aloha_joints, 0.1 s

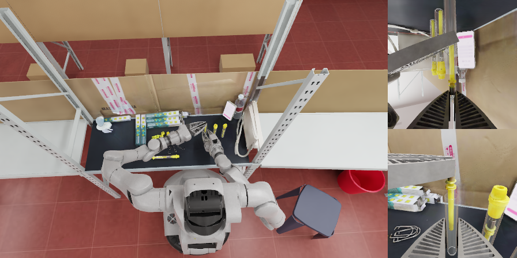R joints -90 -28 -26 -125 24 -27 -23, 518 -69 88, 88 24 -42, 26 -97 0, 20. L joints 12 50 115 -85 119 48 10, 518 -58 190, 42 -91 -2, 91 42 4, 8. Camera -173 45 1453, 46 -2 -89, -5 -100 0
[0.206, 0.869, 2.007, -1.490, 2.076, 0.835, 0.180, 0.07, -1.571, -0.489, -0.448, -2.180, 0.419, -0.467, -0.408, 0.17]

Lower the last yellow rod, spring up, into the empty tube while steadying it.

[0.220, 0.855, 2.002, -1.467, 2.072, 0.845, 0.185, 0.02, -1.571, -0.489, -0.448, -2.180, 0.419, -0.467, -0.408, 0.13]
